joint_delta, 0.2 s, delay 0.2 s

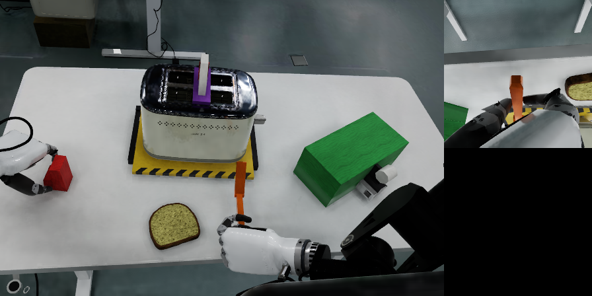R joints 87 -2 -26 113 -139 30 -34, 285 48 45, 60 -6 -80, 10 100 -1, 11, tips 17 135 182, 22 167 203, 3 129 154, -17 138 147, -37 148 142. L joints -40 50 -28 -42 105 16 -40, 459 428 25, 13 -36 -92, 98 -8 17, 51, tips -29 95 198, -32 179 206, -4 124 152, 14 136 145, 32 148 139. Camera -3 196 690, 62 -16 -77, -11 -99 12

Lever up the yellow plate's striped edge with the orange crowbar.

R500500500500500500500489t500500500 L504602471381434426513506t500500500i500500500
